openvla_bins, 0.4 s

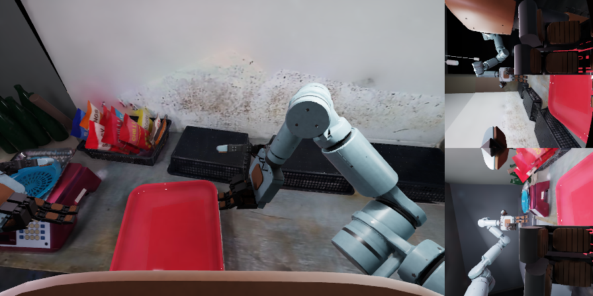R -6 64 549, -98 -20 -9, 22 -94 -25, 143, tips -78 -43 124, -124 -202 94, -100 -216 88, -14 -81 61, 5 -92 52. L -411 93 517, 95 -32 0, 31 90 32, 142, tips -81 48 120, -116 207 90, -90 219 86, -12 82 61, 8 91 52. Base. Camera 806, 0 -71 -70

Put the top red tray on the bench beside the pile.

128 128 128 128 128 128 254 128 128 128 128 128 128 128 128 128 128 128 128 128 128 128 128 128 128 128 128 128 252 128 128 128 128 128 128 128 128 128 128 128 128 128 128 128 129 113 128
